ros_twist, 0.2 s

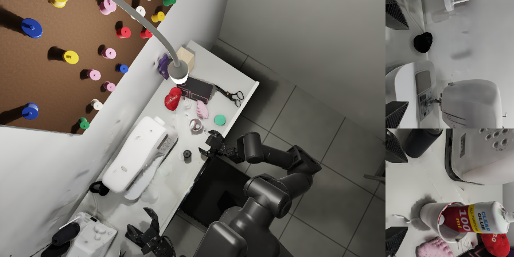R 295 -290 91, 62 6 -78, 7 -100 -2, 98. L 376 227 158, 96 -14 -26, -15 -99 -3, 108. Camera 316 -211 1154, 6 -9 -99, -82 -57 0

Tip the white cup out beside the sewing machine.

right_twist: {linear: {x: 0.020, y: -0.047, z: -0.034}, angular: {x: 0.01, y: -0.15, z: -0.02}}
right_gripper: {position: 0.097}
left_twist: {linear: {x: 0.000, y: 0.000, z: 0.000}, angular: {x: 0.00, y: 0.00, z: 0.00}}
left_gripper: {position: 0.108}
